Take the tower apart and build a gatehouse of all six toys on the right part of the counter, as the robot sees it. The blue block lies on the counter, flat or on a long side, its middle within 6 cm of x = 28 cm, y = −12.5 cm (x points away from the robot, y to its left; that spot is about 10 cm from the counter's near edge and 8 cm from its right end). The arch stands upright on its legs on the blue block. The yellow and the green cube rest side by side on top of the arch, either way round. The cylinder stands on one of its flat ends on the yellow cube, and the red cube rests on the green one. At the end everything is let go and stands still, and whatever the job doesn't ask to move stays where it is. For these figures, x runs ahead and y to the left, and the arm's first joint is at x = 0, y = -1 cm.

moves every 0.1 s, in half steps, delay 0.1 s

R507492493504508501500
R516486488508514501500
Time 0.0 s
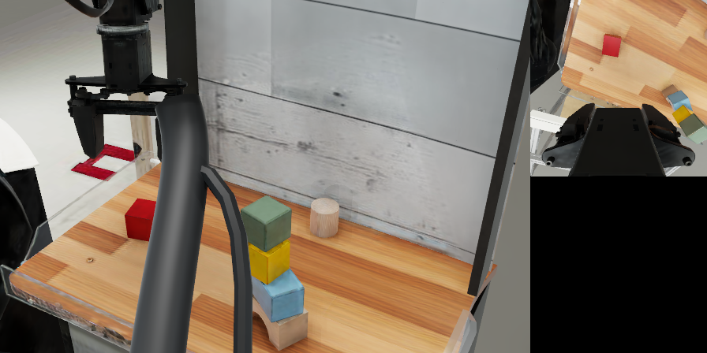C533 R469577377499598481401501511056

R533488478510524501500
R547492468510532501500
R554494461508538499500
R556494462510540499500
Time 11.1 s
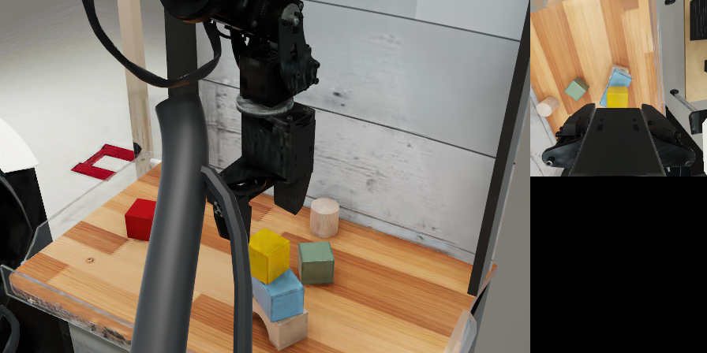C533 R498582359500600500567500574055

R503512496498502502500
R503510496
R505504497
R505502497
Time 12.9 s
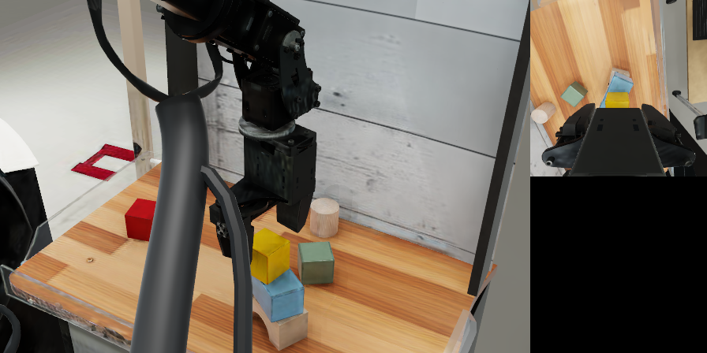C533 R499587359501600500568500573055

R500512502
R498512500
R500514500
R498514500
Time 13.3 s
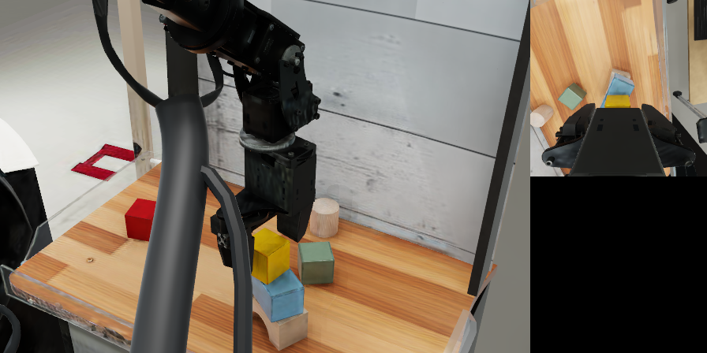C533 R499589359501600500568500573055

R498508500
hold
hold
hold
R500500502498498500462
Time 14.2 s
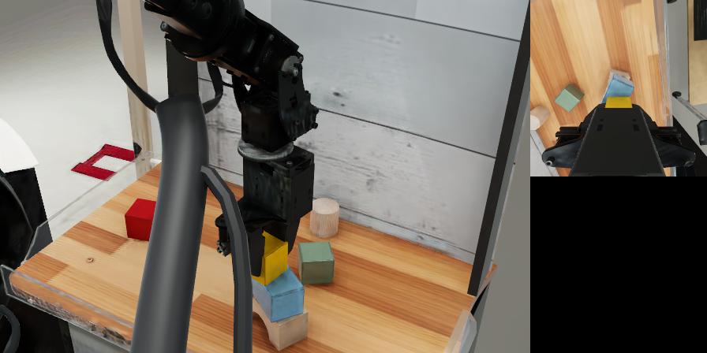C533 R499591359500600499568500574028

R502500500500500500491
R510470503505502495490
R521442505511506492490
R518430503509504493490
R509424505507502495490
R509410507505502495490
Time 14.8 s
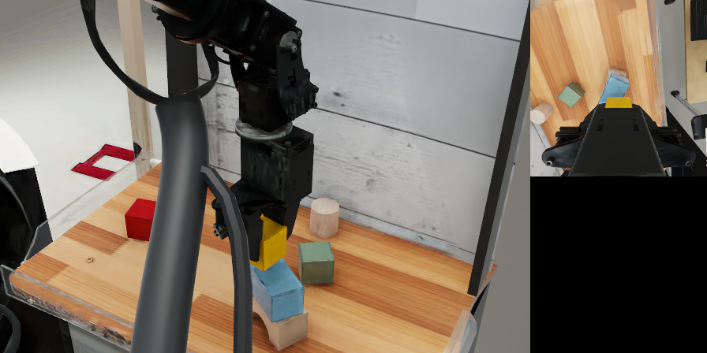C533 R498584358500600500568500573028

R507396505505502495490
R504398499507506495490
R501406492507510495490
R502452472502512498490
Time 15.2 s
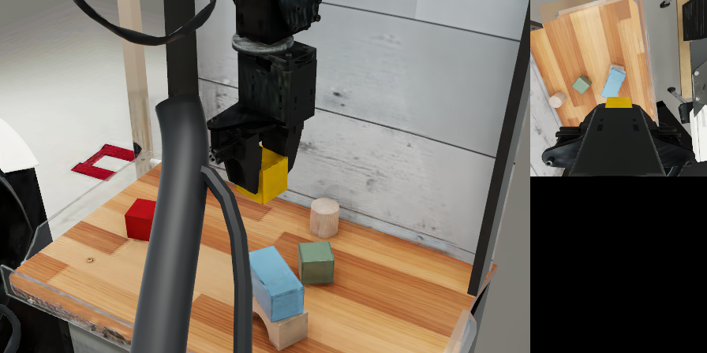C533 R498568357500600499569500572028

R504492456500510500490
R515526450497512504490
R525546451495514503490
R528550460495514503490
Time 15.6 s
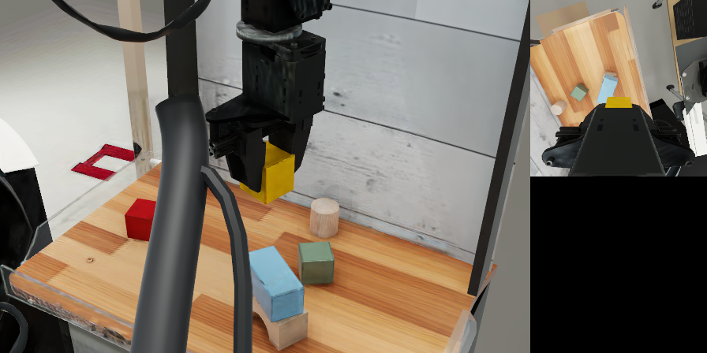C533 R500567350500600500575500567028

R534552475498514502490
R542560486500514502490
R542560492500514502490
R523566495499512504490
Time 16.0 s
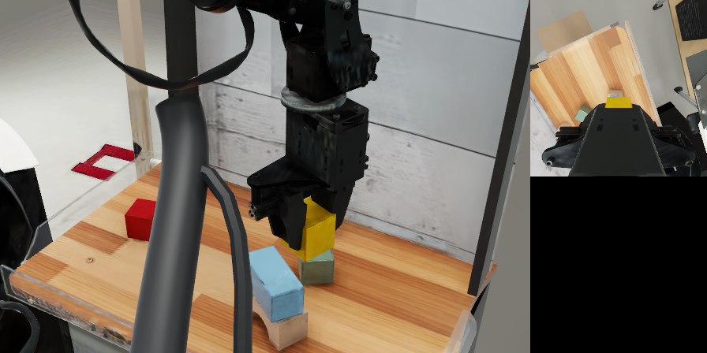C533 R508576347501600500580499560028

R508572497500510502490
R498570498499510504490
R496564497499506504490
R497558495
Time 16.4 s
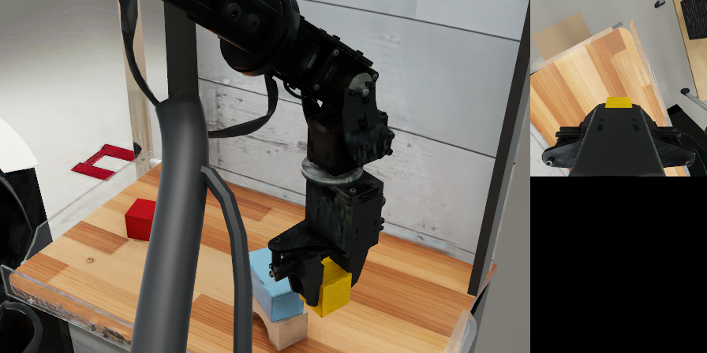C533 R510589347501600499582499557028

R496546497
R496538497
R496532497
R496528497
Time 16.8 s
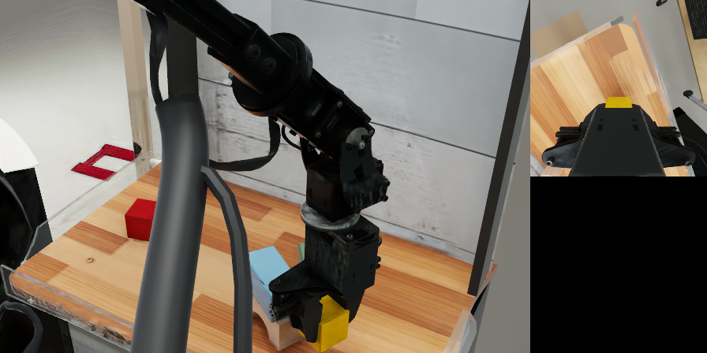C533 R510598347501600499582500557028

R498516498
R498514500
R498516500
R498518498
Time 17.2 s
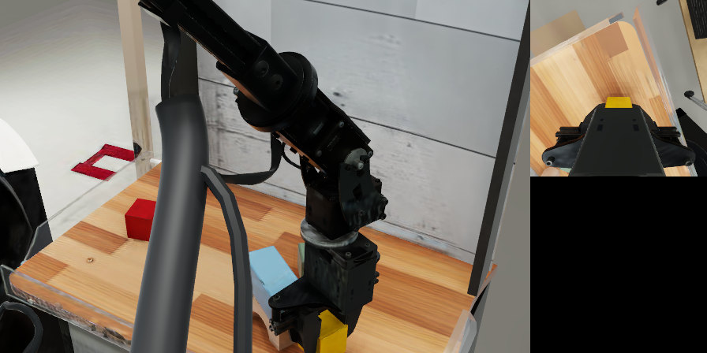C533 R510601346501600499582500557028

R498512498
R498512500
R498514500
R498514498
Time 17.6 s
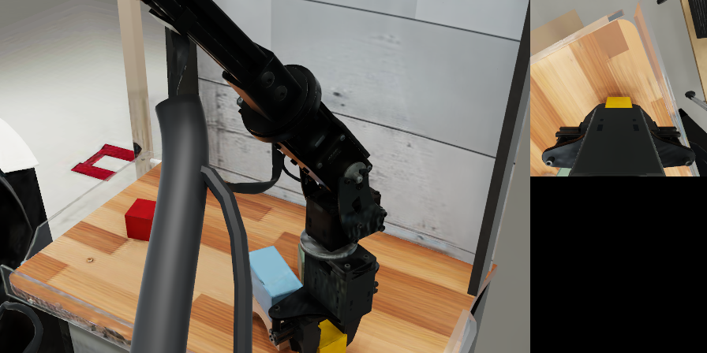C533 R510604346501600499583500556028

R498508498
hold
hold
hold
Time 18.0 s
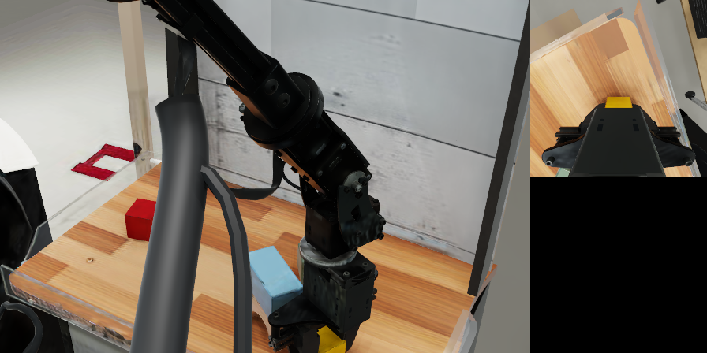C533 R510605346501600499583500556028

hold
hold
hold
hold
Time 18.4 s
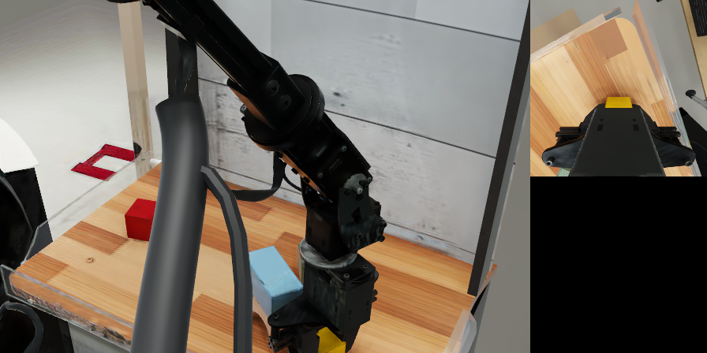C533 R510605346500600499583500555028

R498500502500500500530
R500500500500500500530
R500500500500498500521
hold
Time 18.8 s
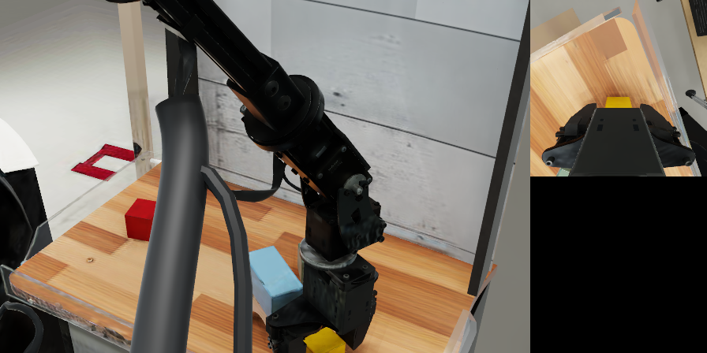C533 R510605346500600499583500556054

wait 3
R508474513503500494500
R517448525506498489500
R513438520505498491500
R510434514503498494500
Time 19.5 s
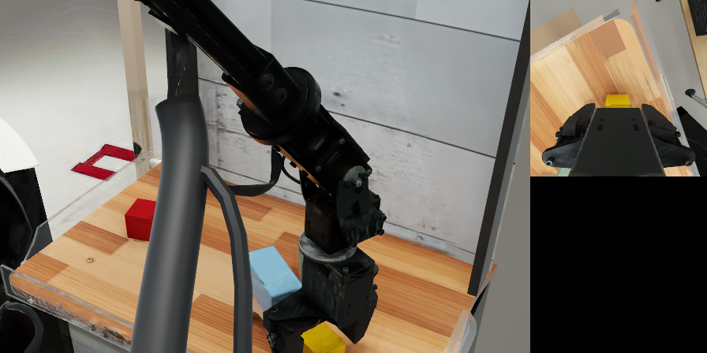C533 R510602346500600500583500555055

R508422515503506494500
R503412519505512495500
R487428533503512494500
R473450545500512498500
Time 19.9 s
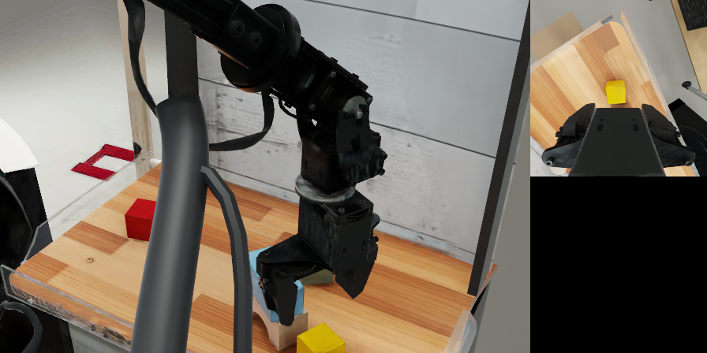C533 R508590348499600500587501549055

R465470550498508500500
R471478550501506496500
R483482536
R490496525501500496500
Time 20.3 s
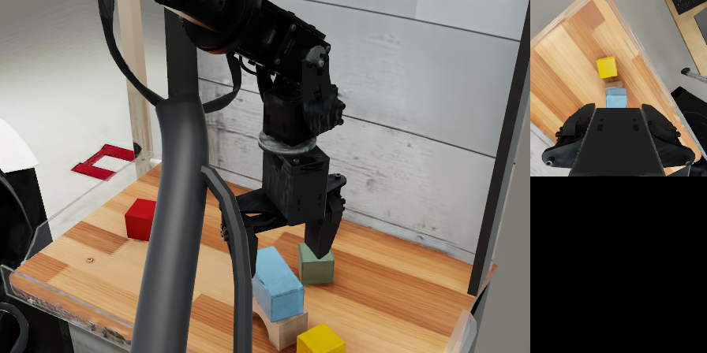C533 R502587355498600498591502541055

R493506519500504498500
R494508517
R498508512501502496500
R501512508
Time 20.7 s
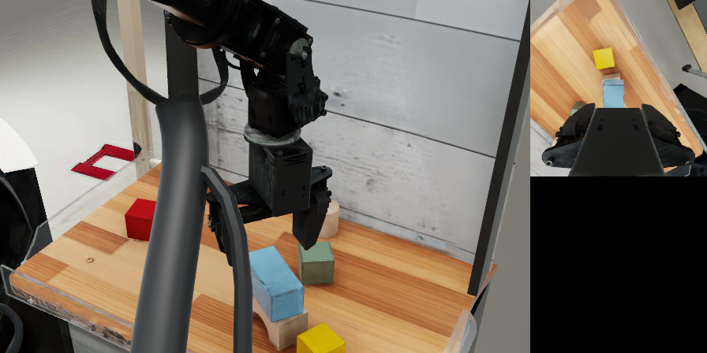C533 R500587357499600499592501539055

R501512506
R501512504498500500500
R500512502
R500514502
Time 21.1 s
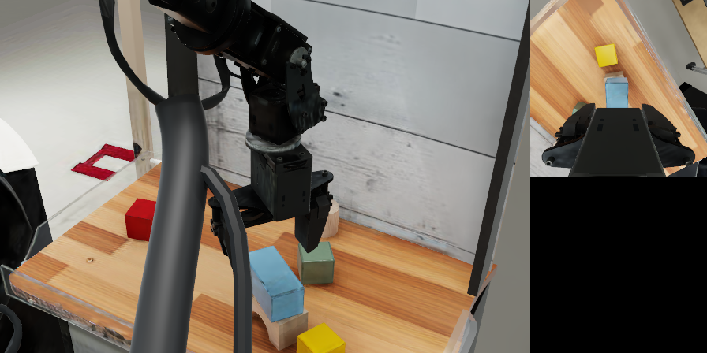C533 R500589358500600499592500538055

R500510500
R498506500
hold
hold
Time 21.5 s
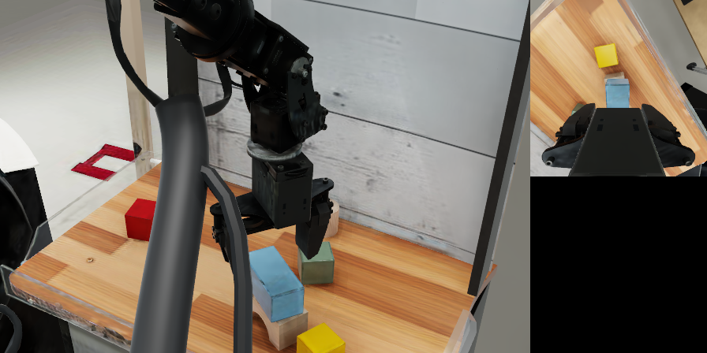C533 R500591359500600499592500538055

hold
R500510498
R502520498
R501516496
R500514498
R500514500
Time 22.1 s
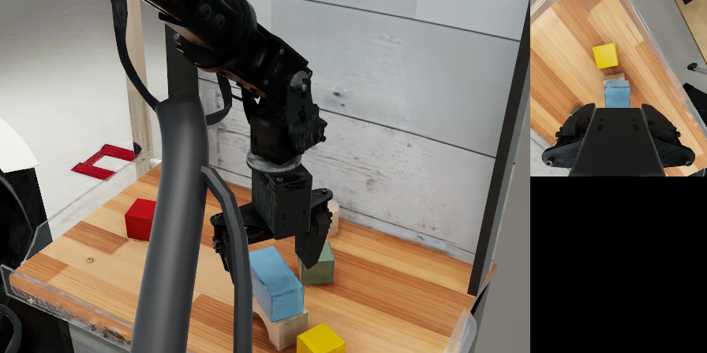C533 R500594359500600499592500538055

R500516498498498500500
R500512498
R500512500
R500514500
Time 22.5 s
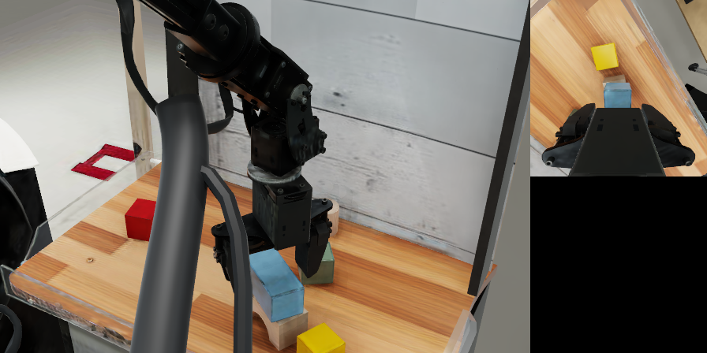C533 R501596359500600499592500538055

R500512498
R500506498
hold
hold
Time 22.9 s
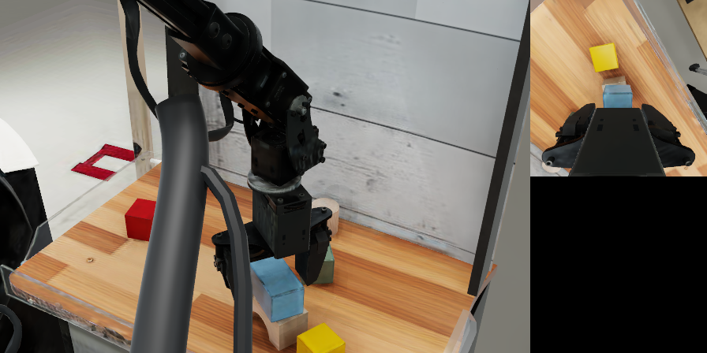C533 R501598358500600499592500538055

hold
R500500500500498498464
R500502500500498498464
R500500500500498500476
R502500500500500500491
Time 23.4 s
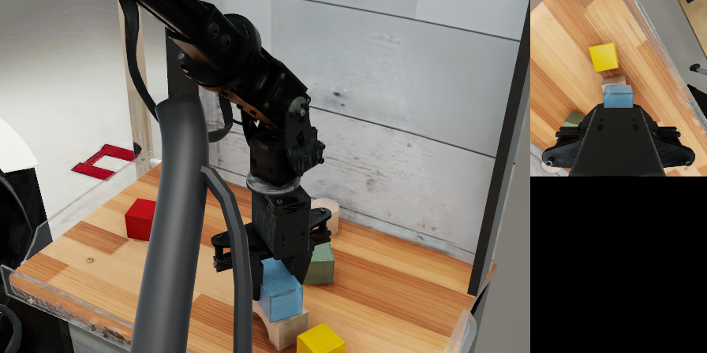C533 R500598359500600499592500538029

R500500500500500500491
R500500500500500500491
R512472504505502497490
R523442509509504493490
R520446505505498497490
R516452504500488498490
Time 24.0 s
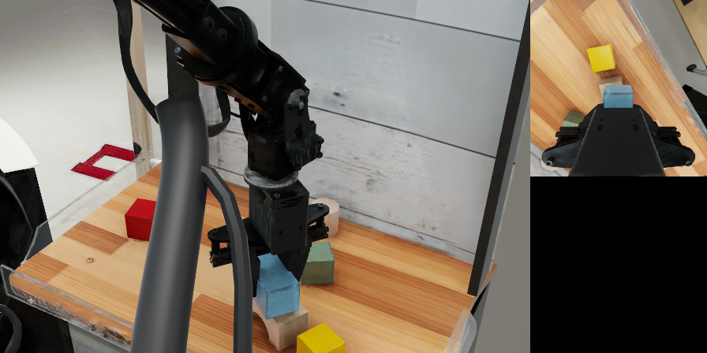C533 R500595358499600498592501539029

R526470504500476500490
R532482503500468502490
R540486500502468500490
R544486500504468499490
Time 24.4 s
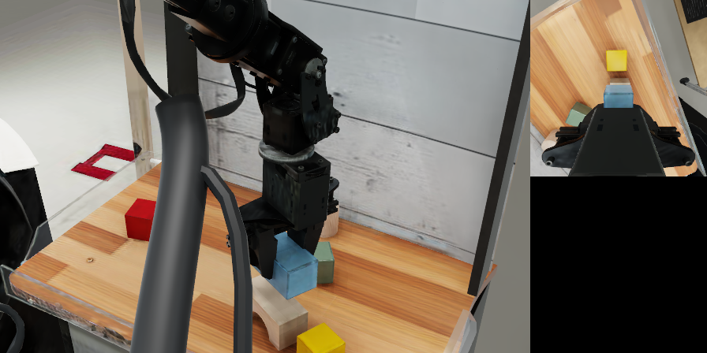C533 R503591358499600497582502557029

R544490500504468499490
R546492501504466499490
R546494501502466498490
R546494501502468498490
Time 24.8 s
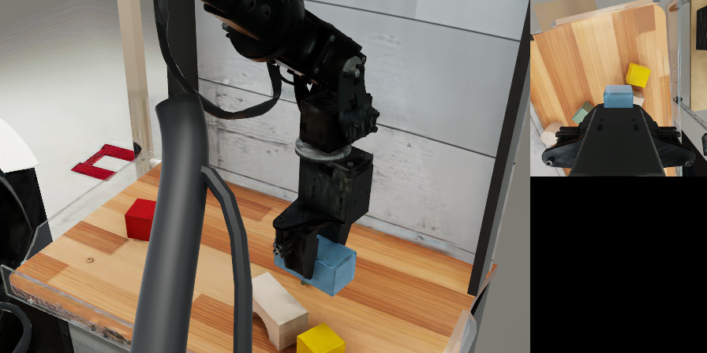C533 R510590357500600499564501577029

R546496501503466496490
R544498500503466496490
R544502500503468496490
R544506500505468497490
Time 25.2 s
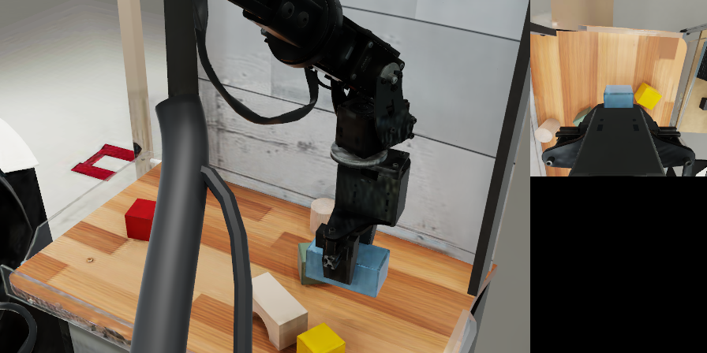C533 R516591357500600499542501591029

R536514499502466498490
R527520498502466500490
R520526501502466500490
R514530500502466500490
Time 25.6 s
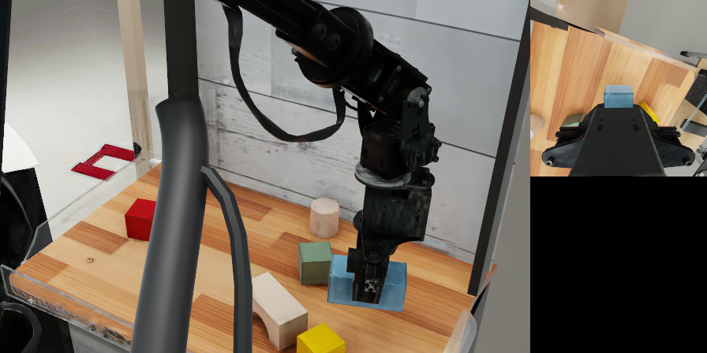C533 R520596356499600497516503599029

R512530502502470498490
R510524503502476498490
R506518501502484500490
R506514501502494500490
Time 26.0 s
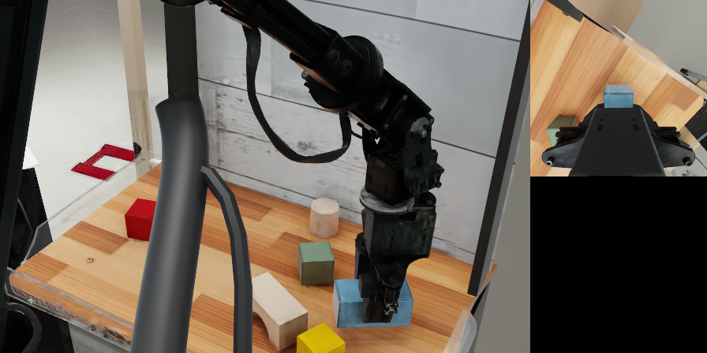C533 R521601356499600498495502600029

R508512501
R506514501
R506508501
R506508501
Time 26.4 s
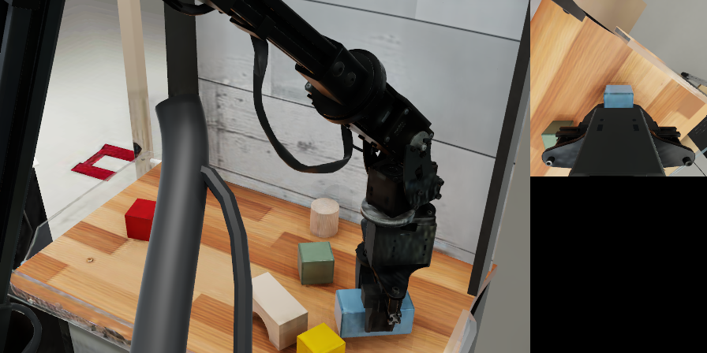C533 R521604356500600498493502600029

R506512501
R504510501
R504504501
hold
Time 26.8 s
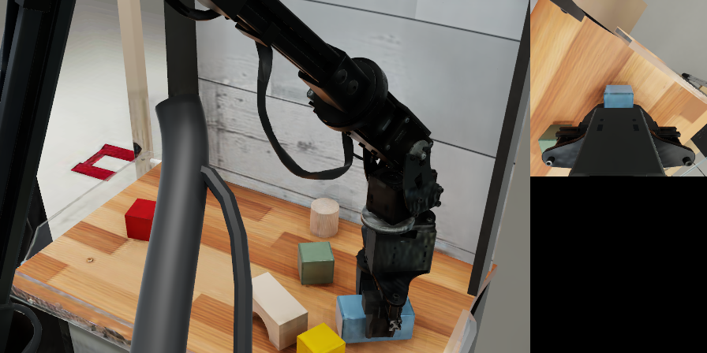C533 R522606357500600498493502600029

hold
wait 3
R502502500500502500528
R502502500500502500528
R500500500500500500520
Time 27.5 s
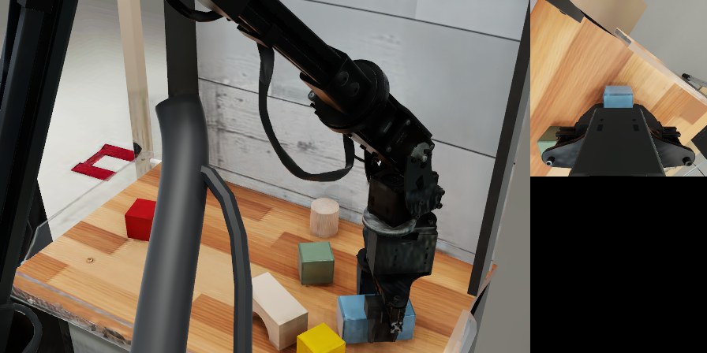C533 R522606356500600498493502600044

hold
R502496502
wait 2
R502470514505498497500
R502440527507498493500
R495436520505504495500
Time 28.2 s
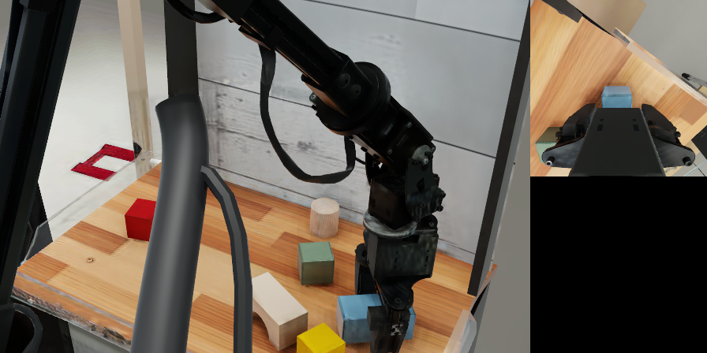C533 R522605356500600499493501600055

R493438509504508499500
R487456506502520500500
R481468505502534498500
R477478509504536499500
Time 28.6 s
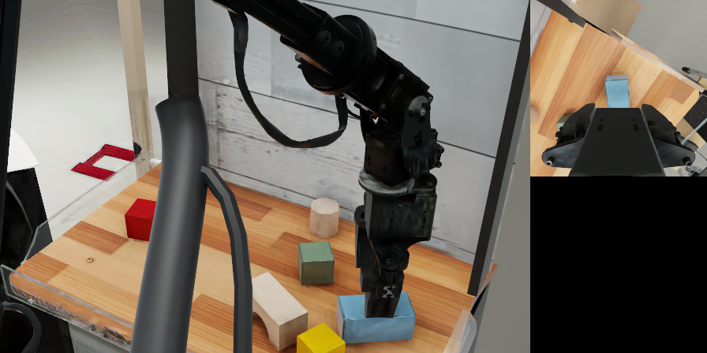C533 R521596357502600500505500600055

R473482508504534499500
R465492505502534502500
R459496502499534504500
R459498502499534504500
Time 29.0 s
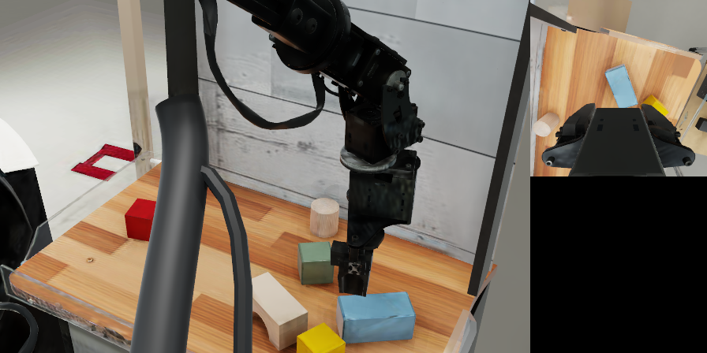C533 R518592359504600502531497595055

R461500503500534502500
R462502501500536502500
R462504501500536502500
R462508501499534504500
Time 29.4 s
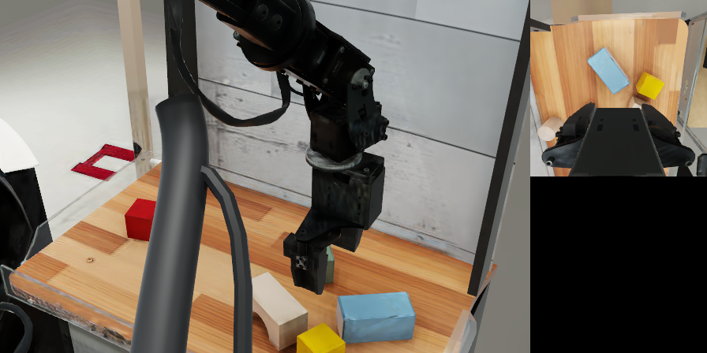C533 R511592359503600501556497583055

R462512501497534504500
R462512499497534504500
R462510499497532504500
R476506499500520502500
